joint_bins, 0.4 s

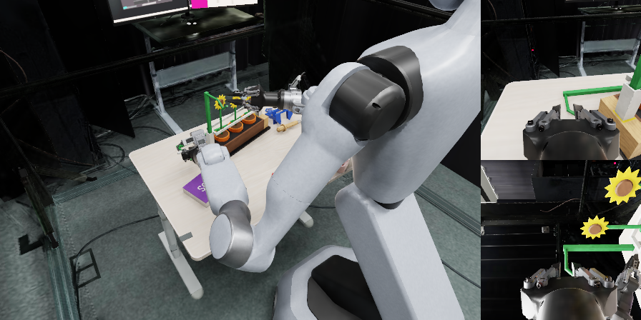R joints -36 63 -26 101 125 3 -1, 524 145 291, 64 77 0, 0 0 -100, 22. L joints 57 -53 -8 -89 -43 19 -17, 610 294 68, 87 -6 -49, -7 -100 0, 24. Camera -252 611 825, 62 -41 -67, -56 -83 -1

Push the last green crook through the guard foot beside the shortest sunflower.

128 128 128 128 128 128 128 66 119 115 131 141 132 126 120 72
